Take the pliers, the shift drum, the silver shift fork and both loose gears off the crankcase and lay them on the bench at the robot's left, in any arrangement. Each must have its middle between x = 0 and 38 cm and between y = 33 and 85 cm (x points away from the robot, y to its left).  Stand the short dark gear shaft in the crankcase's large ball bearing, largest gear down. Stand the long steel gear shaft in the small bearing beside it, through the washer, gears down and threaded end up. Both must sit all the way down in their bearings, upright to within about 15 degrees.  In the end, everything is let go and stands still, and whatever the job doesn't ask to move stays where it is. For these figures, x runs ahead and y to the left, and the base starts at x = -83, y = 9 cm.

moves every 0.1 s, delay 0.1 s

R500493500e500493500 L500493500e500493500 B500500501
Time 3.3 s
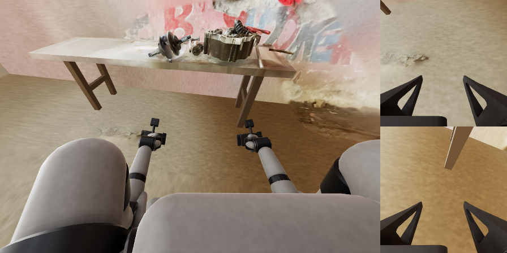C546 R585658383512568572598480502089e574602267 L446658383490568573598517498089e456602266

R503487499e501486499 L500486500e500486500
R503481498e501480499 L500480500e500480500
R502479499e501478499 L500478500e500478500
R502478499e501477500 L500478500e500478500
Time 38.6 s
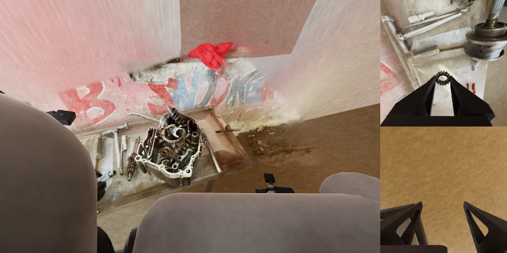C546 R602701307520595524598483486089e571610230 L384596320513599502516500401031e413510246

L443518499501490499490
L449531500501490499490
L454540501501491499490
L466544502502493499490e492547531
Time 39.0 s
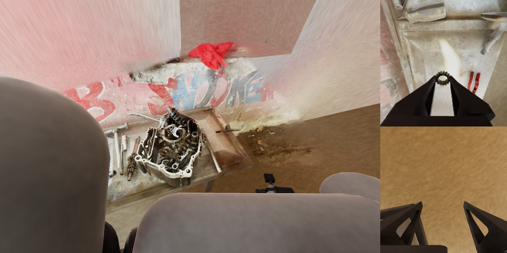C546 R602701307520595524598483486089e571610230 L356607316512599504533500406031e410522258

L477545504502495499490e495549527
L489543500
L498540499
L504525507
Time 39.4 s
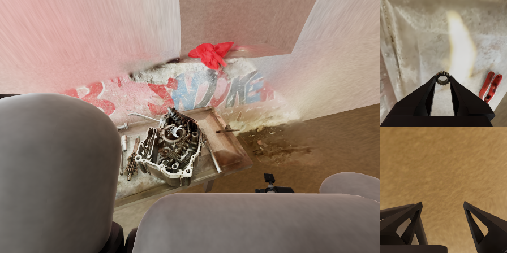C546 R602701307520595524598483486089e571610230 L349622315512599504538499407031e409536267

L503514509
L500503508502499500516
L499497508503499500516
L500496508503500500514
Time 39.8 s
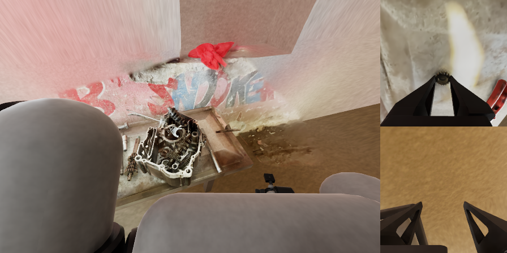C546 R602701307520595524598483486089e571610230 L350628315513599504537499407037e409542270

L500496507
L500496507
L500495508
L500496507
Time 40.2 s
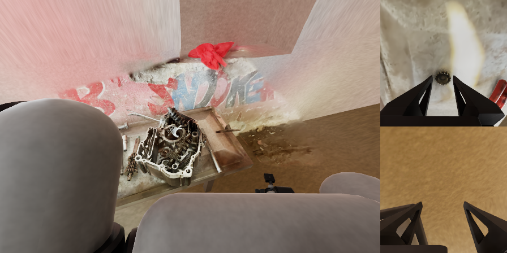C546 R602701307520595524598483486089e571610230 L349628316513599504537499407044e409542270

L500497505
L500497503
L500498501
hold
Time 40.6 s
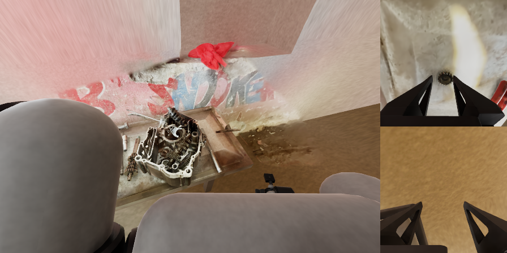C546 R602701307520595524598483486089e571610230 L349628317513599506537501407044e409542270

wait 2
L500490500
L500481500
L503467503500501500515
L505458504501502501515
L515451508501505502509
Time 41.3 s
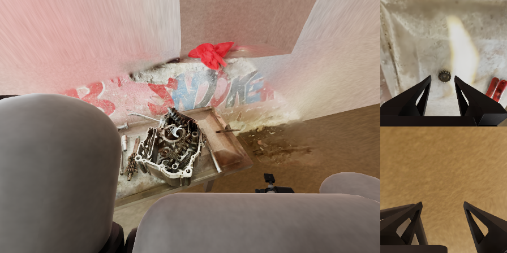C546 R602701307520595524598483486089e571610230 L352621317514599505535500406054e409535267

L524447511501508503500
L531442516502511504500
L533440516502511504500
L540448515501512504500
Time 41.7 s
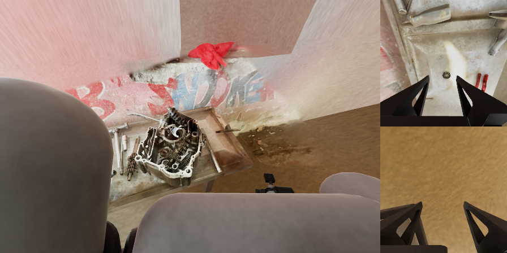C546 R602701307520595524598483486089e571610230 L364602323511599505523502403059e410519257

L546458514500512505500
L555475516499512504500
L558485518500512504500
L560493518499512504500
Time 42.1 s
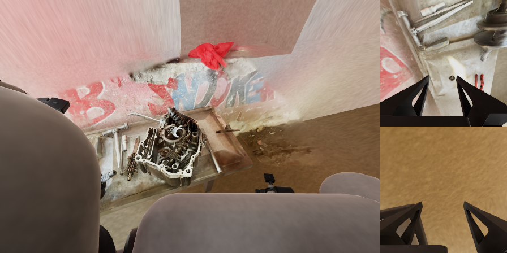C546 R602701307520595524598483486089e571610230 L384588330506600505506505400059e412509249

L560497519499512503500
L561498521499512503500
L563500521499513503500
L564500520499513503500
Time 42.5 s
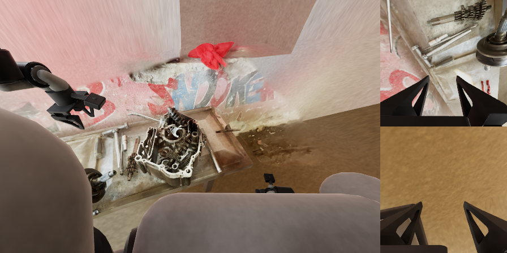C546 R602701307520595524598483486089e571610230 L408587339502600505490505401059e413509250

L563500520499512504500
L563500520499512504500e500511527
L565500520499513504500e501514532
L564502520499512503500
